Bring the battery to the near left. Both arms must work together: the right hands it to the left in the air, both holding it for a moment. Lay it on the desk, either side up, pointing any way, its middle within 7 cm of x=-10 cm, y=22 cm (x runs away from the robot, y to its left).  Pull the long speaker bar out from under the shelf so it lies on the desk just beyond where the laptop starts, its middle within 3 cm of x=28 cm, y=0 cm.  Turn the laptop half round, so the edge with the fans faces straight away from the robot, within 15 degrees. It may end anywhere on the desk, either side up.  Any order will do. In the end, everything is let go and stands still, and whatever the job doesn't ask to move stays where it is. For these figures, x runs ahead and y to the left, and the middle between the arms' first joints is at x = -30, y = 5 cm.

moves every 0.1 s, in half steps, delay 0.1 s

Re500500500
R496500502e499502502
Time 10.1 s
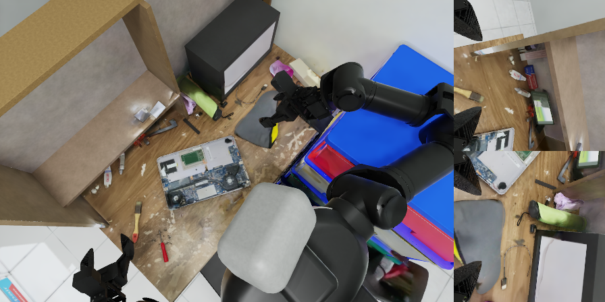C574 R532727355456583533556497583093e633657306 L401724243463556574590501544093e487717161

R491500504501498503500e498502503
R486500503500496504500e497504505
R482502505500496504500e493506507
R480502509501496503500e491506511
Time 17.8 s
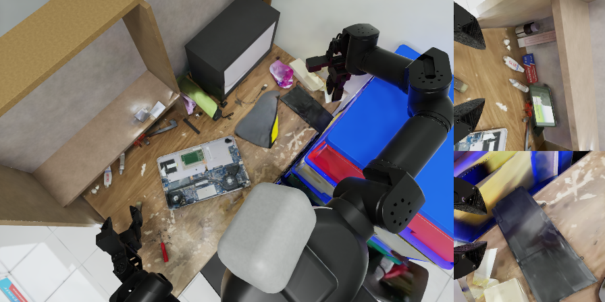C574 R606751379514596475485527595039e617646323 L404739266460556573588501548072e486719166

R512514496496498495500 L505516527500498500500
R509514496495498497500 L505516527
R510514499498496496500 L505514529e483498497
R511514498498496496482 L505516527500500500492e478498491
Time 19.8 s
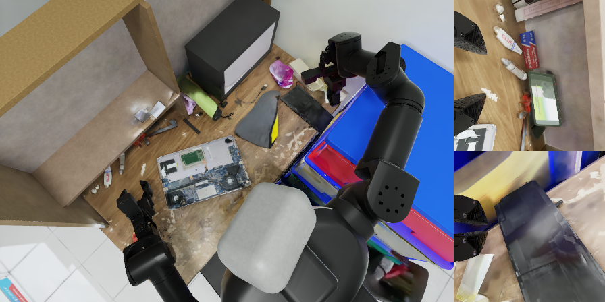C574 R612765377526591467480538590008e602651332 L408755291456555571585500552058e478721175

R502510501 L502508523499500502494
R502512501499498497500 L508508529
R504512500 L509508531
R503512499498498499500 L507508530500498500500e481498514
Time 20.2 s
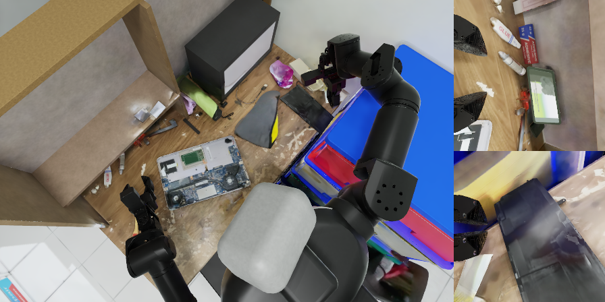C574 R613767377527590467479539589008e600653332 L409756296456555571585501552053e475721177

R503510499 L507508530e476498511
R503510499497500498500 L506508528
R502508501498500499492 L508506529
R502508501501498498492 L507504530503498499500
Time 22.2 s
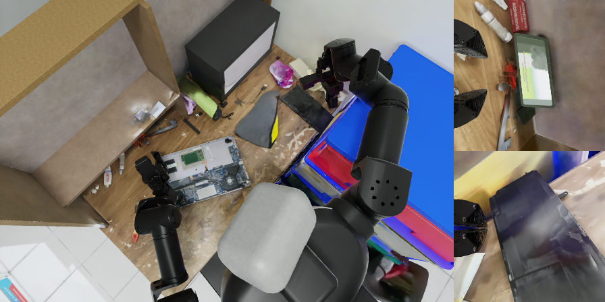C574 R614772376528590466478541589000e597658333 L415761321453555569583500556045e463718195

L508502517e480492509
L504500517e474490507
R500502500 L500502512
L504502509
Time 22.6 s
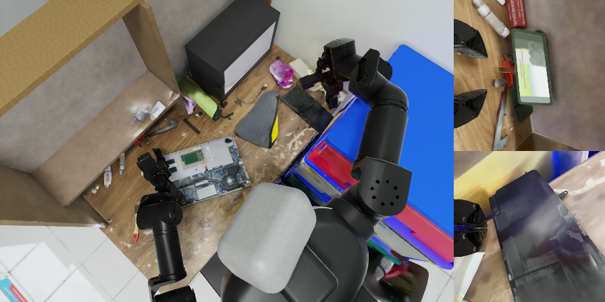C574 R613773376528590466478541589000e596658333 L416762324452554569582500557045e462718197

L504500509
L502500511
L501500513e480492509
R500502500 L502500511e477490507
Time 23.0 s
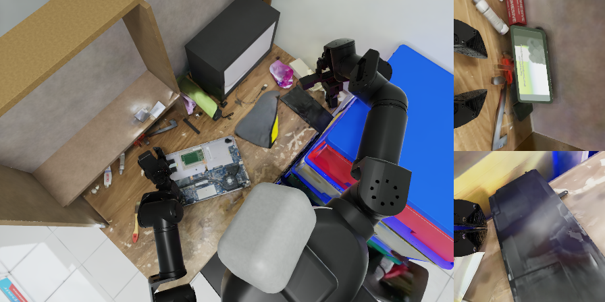C574 R613773376528590466478541589000e596658333 L417762326452554569582500557045e461717199

L499500509
L502502508
R500502500 L502502511
L504500512500498500500
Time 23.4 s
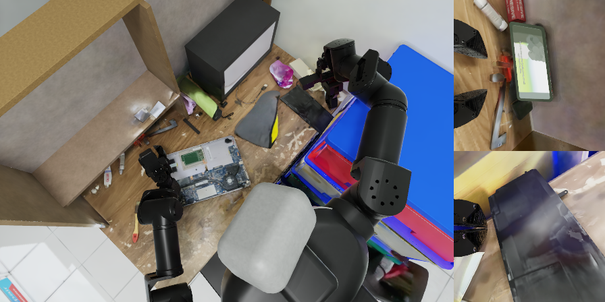C574 R613773376528590466478541589000e596659333 L417762328452554569582500557045e459716200

R500502500 L504500512e484492511
L504498509e478490505
L496498502
hold
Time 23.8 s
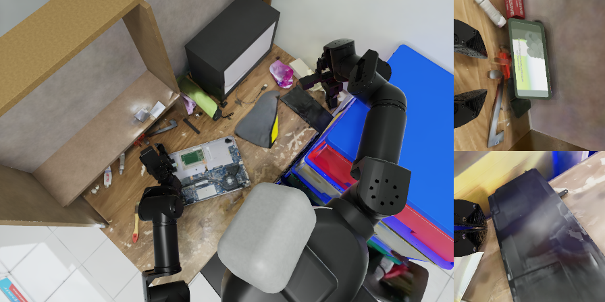C574 R613773376528590466478541589000e596659333 L418762330452554569582500558045e457715202

hold
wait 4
R501500498 L496508507500500500495
R501498498498500499500 L491514514500498500495
R504496493497500498500 L491518518501498498495
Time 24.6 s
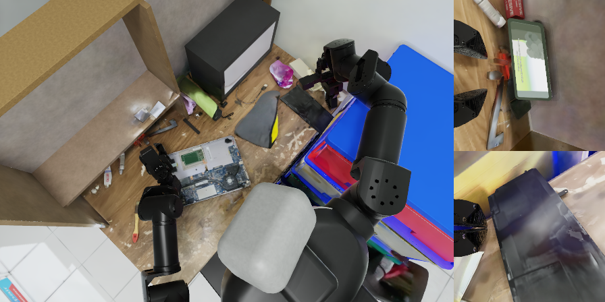C574 R614773376528590466478541589000e596659333 L417763330451554568582501558043e456715203

R506496490496500495500 L494520520
R509498486494500494500 L493522519500498500500
R510498488495500497500 L493518519e488488526
R506500483495500497500 L494516520e484486525
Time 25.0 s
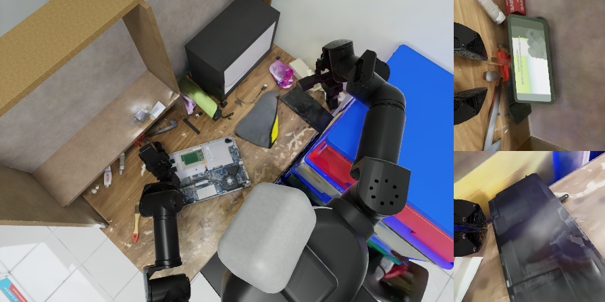C574 R614773374530588463479544587000e595659333 L415767334451554568581499559040e457714207

R505500477496502495500 L487518518
R502500478496502495500 L490518515
R494498480 L496512514500498500494
R487498475497504501500 L495508511500498500494
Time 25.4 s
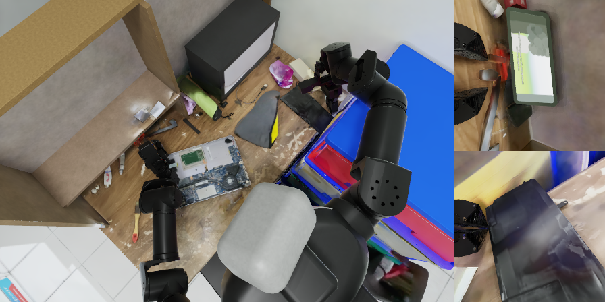C574 R614773371532586461481546587000e596658333 L412771337450554568580500559039e455712211

R481500474 L498508511500500500495e486488515
R487500483 L497504508e482488510
R486498481500504500500 L496502502499502502488
R485498479 L499502502500500500489
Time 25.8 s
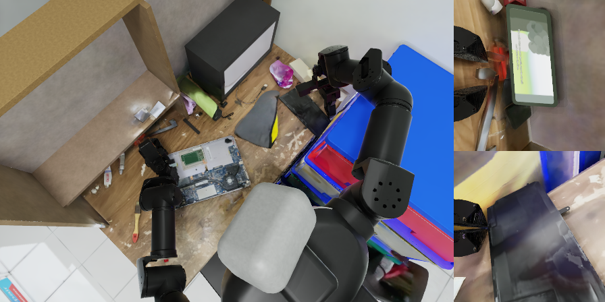C574 R612773366531586459483547587000e598655333 L412772339450554567580500560033e454710214

R480500476499504502500 L499502502500500500492
R480500476498506503500
R482498477499506502500 L505498503500502500486
R479498477499504502500 L505498503500502500487e485492502
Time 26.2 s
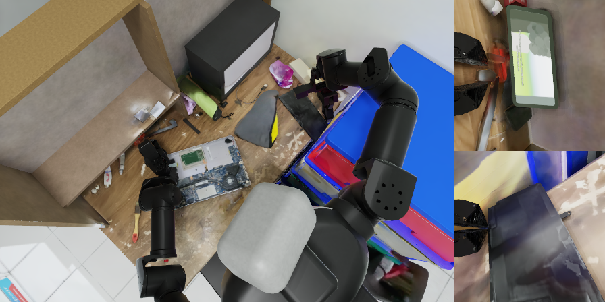C574 R608773362529586458486547587000e600653332 L411772338450554567580500560022e453710214

R476498478499504502500 L503498502500500500491e483490504
R479500477499506502500 L496500500499500502492
R479500477 L498502499500500500490
R478498479499506502500 L501502498500500500490
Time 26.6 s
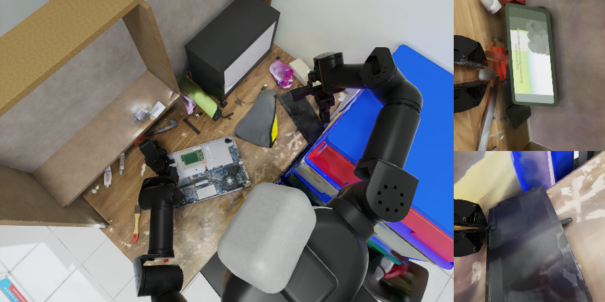C574 R604773358527586457489547587000e601652332 L411772339450554568580500560019e452709214

R475498480499506502500
R477498481499506502500
R474498481 L501498498
R474500481499504502500 L504496498e485492498
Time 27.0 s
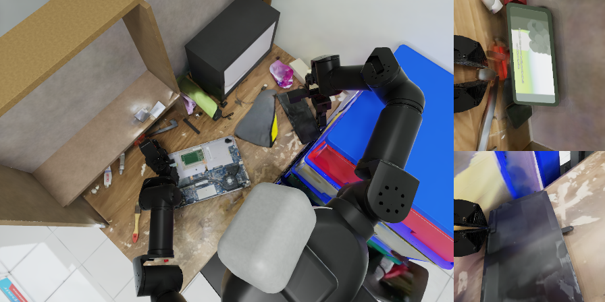C574 R600773354525586456492548588000e602651332 L412772339450554567580500560019e451709214

R471500482499506502500 L507496497e483492497
R473498483 L504494498
R472498485499504502500 L513494494
R469498485499506502500 L521496490
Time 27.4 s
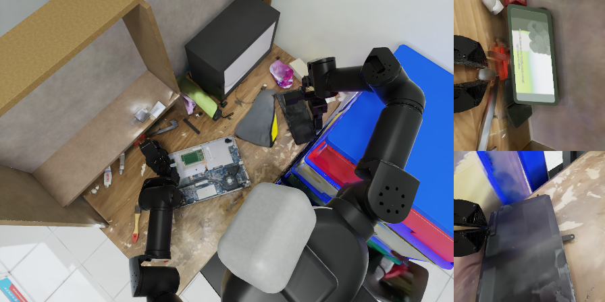C574 R595773350523586454495548588000e602650332 L413771338450554567580500560019e450708213

R471498486 L527502484
R472500485499504502500 L527502484
R471500486498506503500 L527502484
R473500487 L528506485
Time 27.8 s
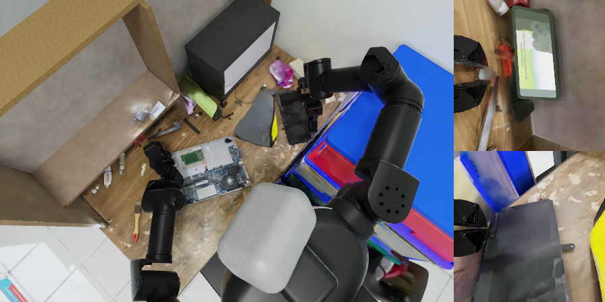C574 R589773347520586453498548588000e601650332 L417770336449554568580500560019e450709210

R473500487499504502500 L528510482
R476498489 L523508486
R478498491498504499500 L518506490
R473500490 L515508491
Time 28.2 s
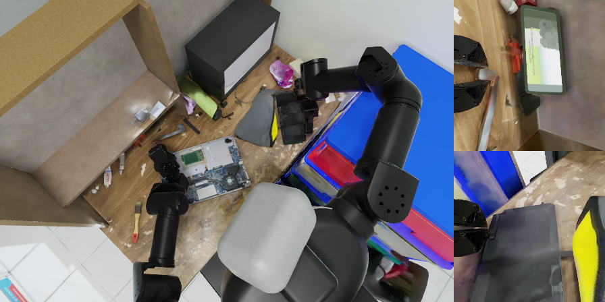C574 R584773345518586452501549587000e599650333 L421771333450554568580500560019e451711207

R478500493499502502500 L511508493498500499506
R489500495 L506506494
R499492497 L504500498500500500514
R504484498 L503500499500500500509e490494501
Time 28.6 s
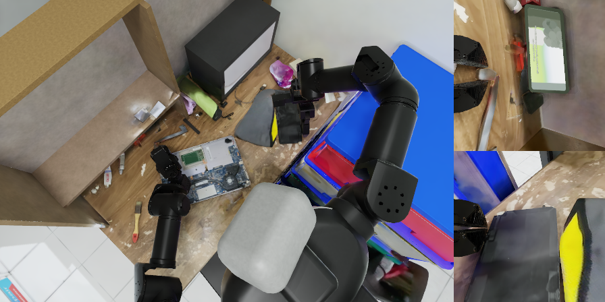C574 R581773344517586451502549587000e598650333 L423772332450554567580500560020e451711207

R506476506502498501514 L501502498500500500514e488494500
R505474510502494501506 L498500499500500500509
R502476511502492501500 L499502497500500500506
R498486518503488502500 L503492495500500500506
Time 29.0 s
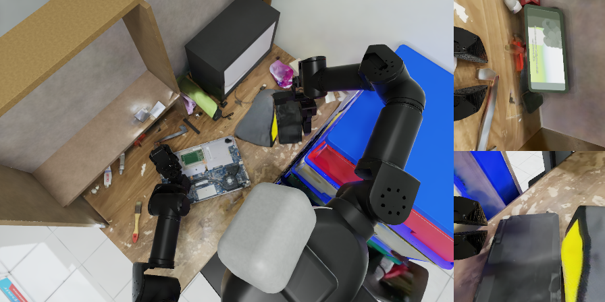C574 R582769345518586453499548588005e600648333 L423772332450554567580500560034e450710207

R497492524505484503505 L506482494
R496494528507482504506 L508476495
R497496519503488502505 L505484496
R499498513502490501507 L504484493501500498506
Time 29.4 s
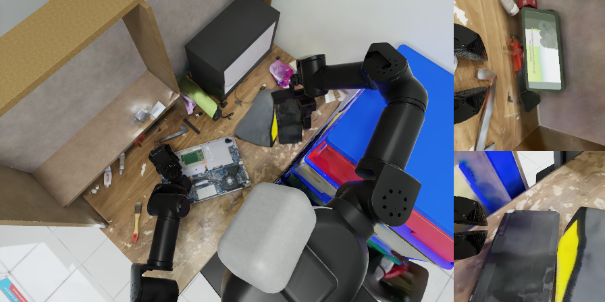C574 R581767350520588458488545589006e601646333 L424769331450554567580500560038e449710205

R498500518503488502506 L505478492500500500506
R500500519503488502505 L505472492
R499500521503488502500 L507472493
R499500521503488502500 L507472493
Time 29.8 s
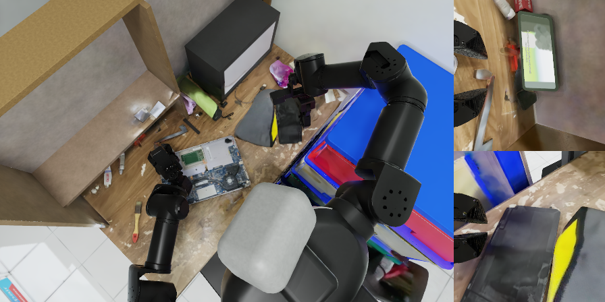C574 R580767354522590462480543588012e600646333 L425764330450554567580501560044e447710203

R499498516503492502500 L506480494
R499498521504488500506 L505484496
R497500527505482503506 L504486493
R495500530507480504505 L504484493
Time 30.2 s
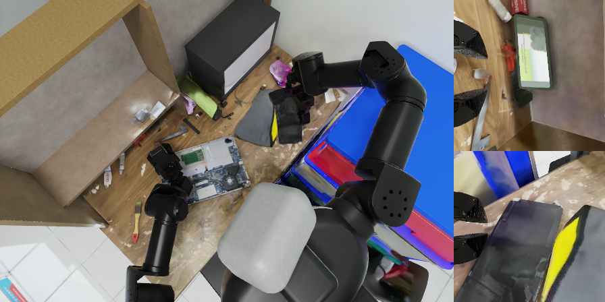C574 R579767358524591466471540587015e599646333 L425760328450554567580501560044e446709202

R498500525506486502500 L506486494
R497500524505484503507 L504492498
R496500528507480504507
R497500531507482504505
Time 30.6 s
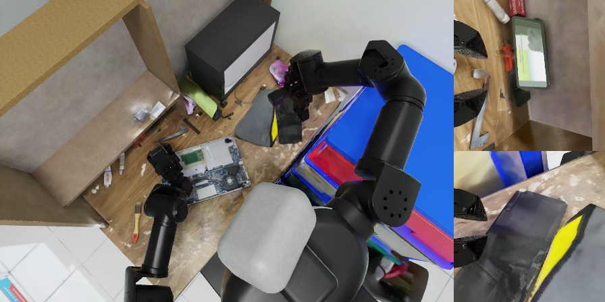C574 R577768363525593474458535584021e599645333 L426758328450554568580501559044e445709201

R498500525505486503500
R500500526506484502507
R496500528505480503507
R494500532507480504505
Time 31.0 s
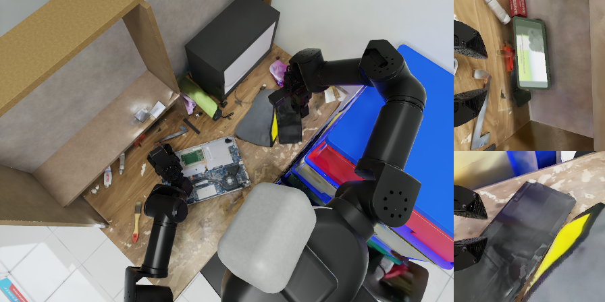C574 R576768368525595480446530579027e599645333 L426758328450554567580501560044e445709201

R499500528508484503500
R499500523505484503507
R497500527505482503507
R499500532508482503505
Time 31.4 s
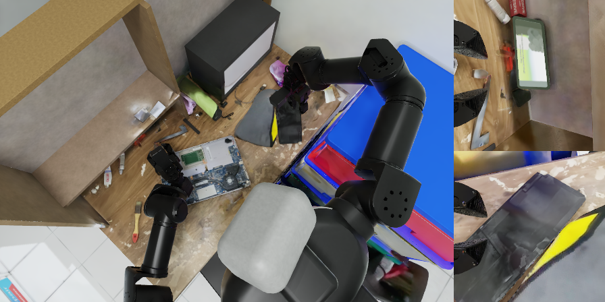C574 R575768374524596488435525572033e599645333 L426758328450554567580500560044e445709201

R498500525505484503500
R498500525505484503507
R500500531508480503507
R498500529506480502505
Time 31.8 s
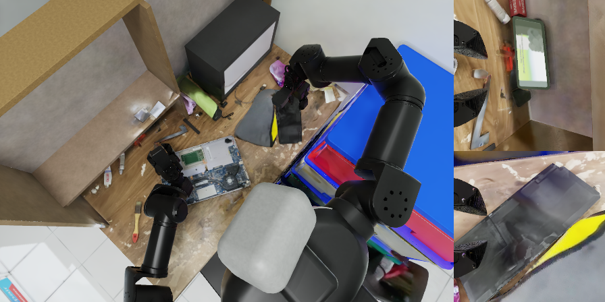C574 R573768379522598495425520564039e598645334 L426758328450554567580500560044e445709201

R498500525505484503500
R497500527505484503507
R500502526506482502507
R500502531508480503505
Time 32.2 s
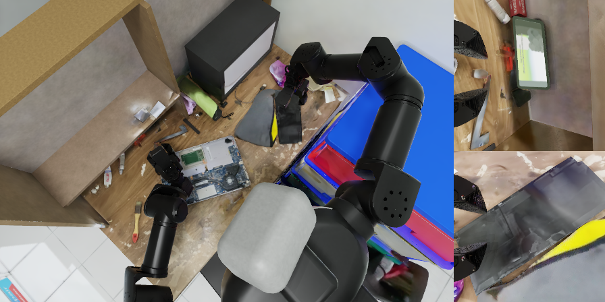C574 R572768385519598502417515554045e597645334 L426758328450554567580500560044e445709201

R501502524505484503500
R503500525504486500507
R499500528506482502507
R498500529505482503505
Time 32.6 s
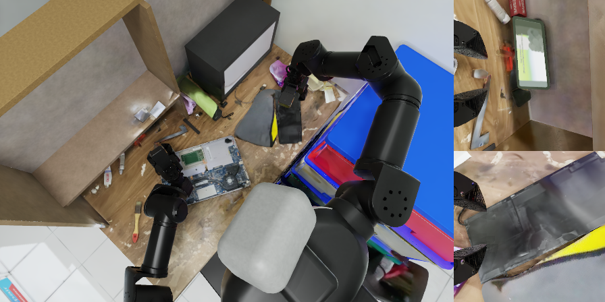C574 R570769390515598509410510543051e596645334 L426758328450554567580500560044e445709201

R502502523505486503500
R502502523506486502507
R502502520504486500507
R502500523504488500505
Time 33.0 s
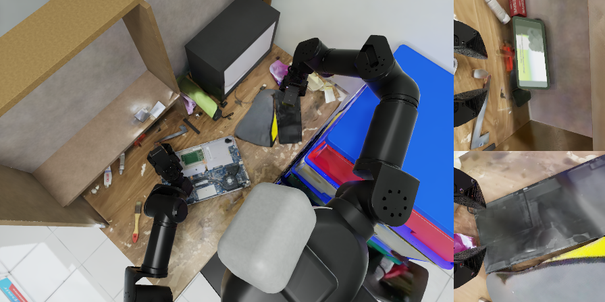C574 R569769395511598514406506532056e595646335 L426758328450554567580500560044e445709201

R502500520504488500500
R503502518504490500500
R503502514503492499500
R504502512503492499506
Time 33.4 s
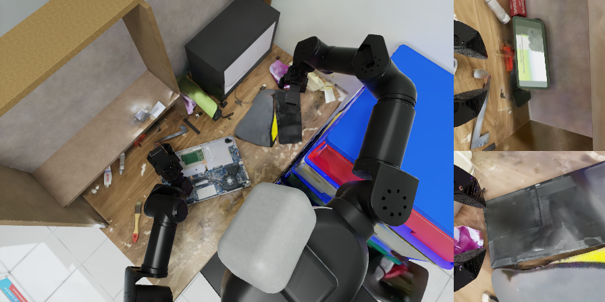C574 R568769399508598518403504525059e594646335 L426758328450554567580500560044e445709201

R502500511502492501506
R504500509502494501505
R504500512503494499500
R502502511501494498500
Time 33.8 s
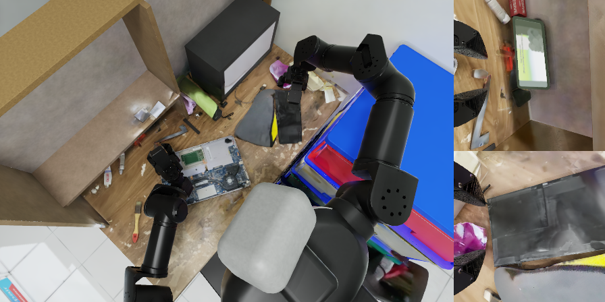C574 R568769401506598519402502520065e593646335 L426758328450554567580500560044e445709201

R502502511503494499500
R504500512503494499500
R504500509502494501500
R504500512503494499500
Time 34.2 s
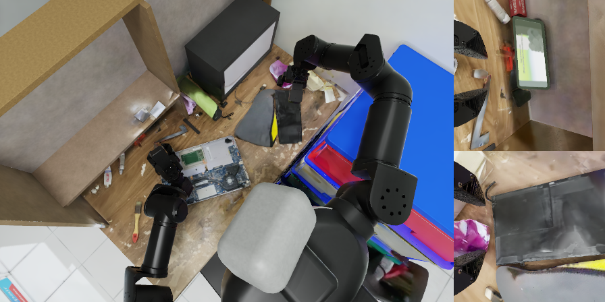C574 R567769403504598521401501515065e591647336 L426758328450554567580500560044e445709201

R506502506
R504502505501496498500
R502500508500494500500
R502500511502494501500
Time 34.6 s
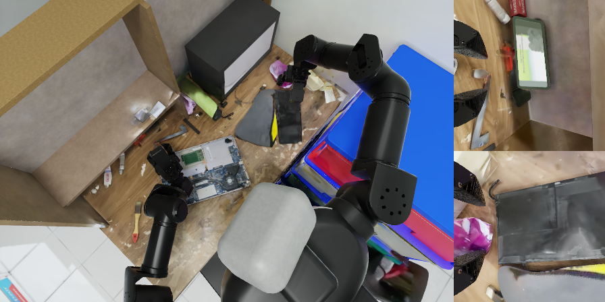C574 R567769404503598522401500512065e591647336 L426758328450554567580500560044e445709201

R504500512
R506502506
R503500502
hold
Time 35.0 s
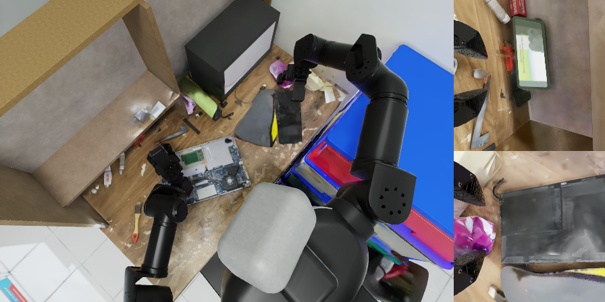C574 R567769406502597523400500510065e589648336 L426758328450554567580500560044e445709201

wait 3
R496506500500498500500
R492512497500496500500
R490520496498494499500
R492526495
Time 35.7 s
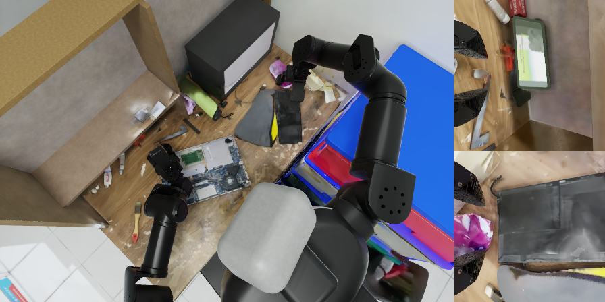C574 R566771405501597522400500508065e588648336 L426758328450554567580500560044e445709201

R494522494
R500516486
R501512479497502501500
R505508470493504500500
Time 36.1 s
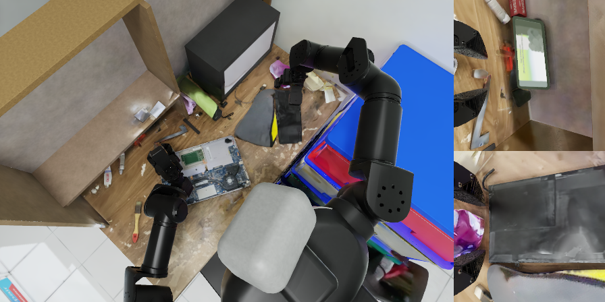C574 R565774403502598522400500507065e587650337 L426758328450554567580500560044e445709201

R507504471493506500500
R504502467492506502500
R502502478494504501500
R502502478494504501500
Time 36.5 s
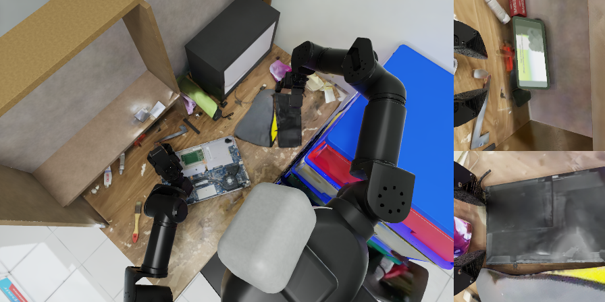C574 R566775398502598518401500511065e590649336 L426758328450554567580500560044e445709201

R504502472492504502500
R507502467490506501500
R507502474493504500500
R504502474493504500500
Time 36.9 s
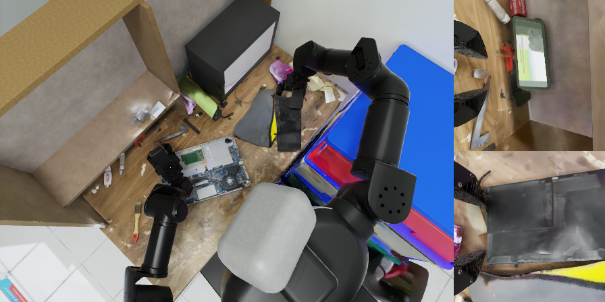C574 R566775394502599513401500514065e592649335 L426758328450554567580500560044e445709201

R505502470492506502500
R505502465492506502500
R505502473493504500500
R503502473492504502500
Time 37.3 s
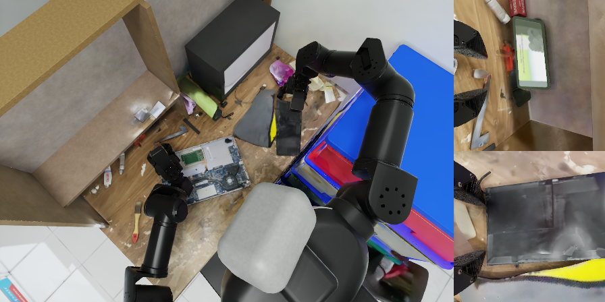C574 R567775389502600508402500518065e594648335 L426758328450554567580500560044e445709201

R503502469492506502500
R504502467492506502500
R503502473492504502500
R503502473492504502500
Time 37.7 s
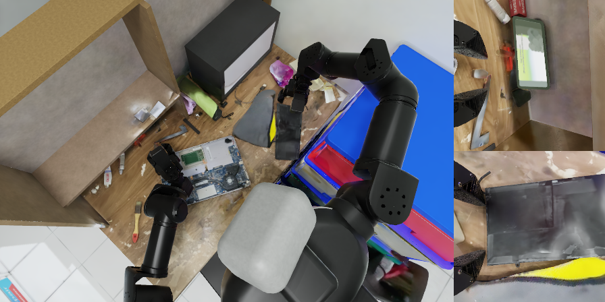C574 R568775383501600503402500521065e596648334 L426758328450554567580500560044e445709201

R502502471492504502500
R502502466492504502500
R501502468492504502500
R501502468492504502500
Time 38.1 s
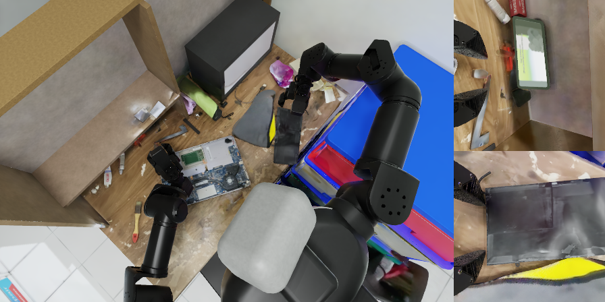C574 R568775378499600498403500524065e598648333 L426758328450554567580500560044e445709201

R501502465492504502500
R499502464490504501500
R498502466490504501500
R499502476493502503500
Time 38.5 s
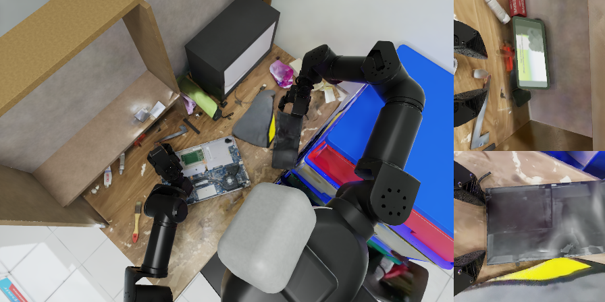C574 R567775372498600492404500527066e600648333 L426758328450554567580500560044e445709201

R499502476493500503500
R498502470492500502500
R496502465492502502500
R496502465492502502500
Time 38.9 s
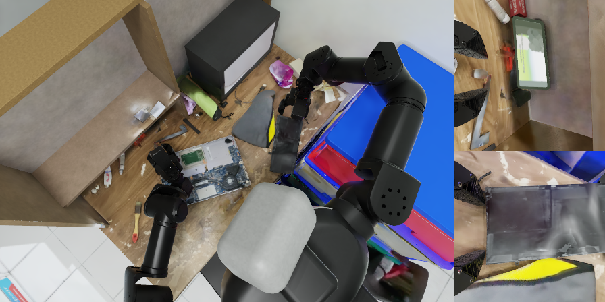C574 R567775368496599488404500528066e601648332 L426758328450554567580500560044e445709201

R497500475493502500500
R497500475492500502500
R495502473493500503500
R497502475494500501500
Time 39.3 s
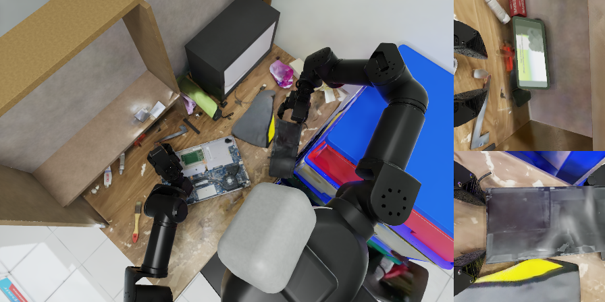C574 R566775363495598483404500528066e602648332 L426758328450554567580500560044e445709201

R495502473494500501500
R497500479494500501500
R497500482494498501500
R497500482
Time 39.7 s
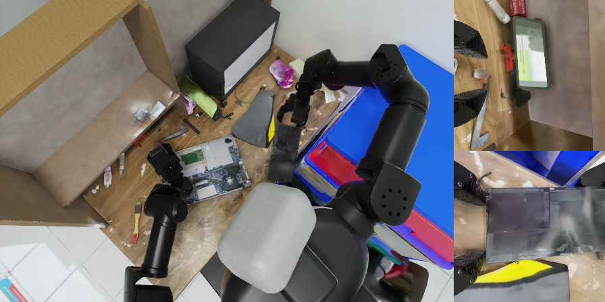C574 R565775359494598480404500528066e603648331 L426758328450554567580500560044e445709201

R498502485496500500500
R498500489
R500500496
R503486499
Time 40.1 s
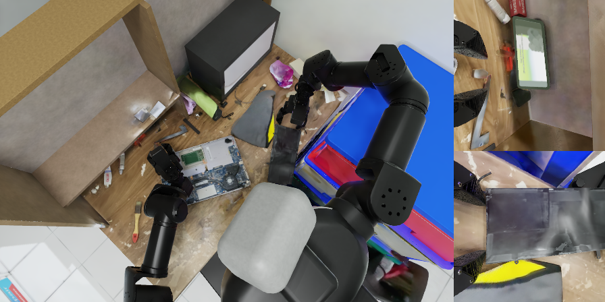C574 R564775357494597478404500528066e603648331 L426758328450554567580500560044e445709201

R502472504
R500468507
R500472507
R501484503
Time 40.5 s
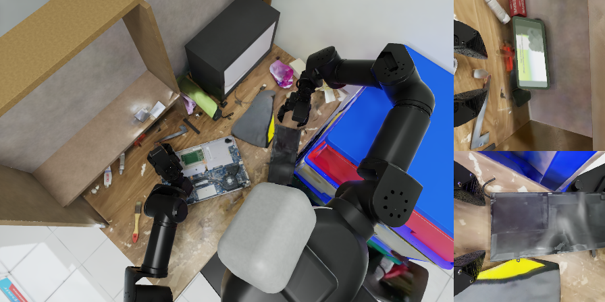C574 R565770357495597478404501528066e606647330 L426758328450554567580500560044e445709201

R500496500
hold
hold
R492496495499502502500 L501502498498502499500
R482494491498504503500 L503502499497506498500
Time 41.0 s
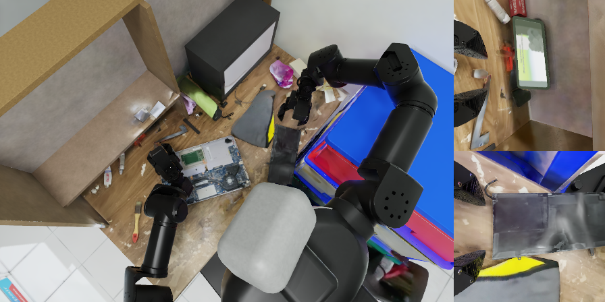C574 R564769358494597478404500528066e607646330 L426758328450554567580500559044e445709201

R475490491500506504500 L504500500496508500506
R475490491501506503500 L504500500496508500506
R471488489500506504500 L507502500496510500505
R470488491500506504500 L506502499496510500500
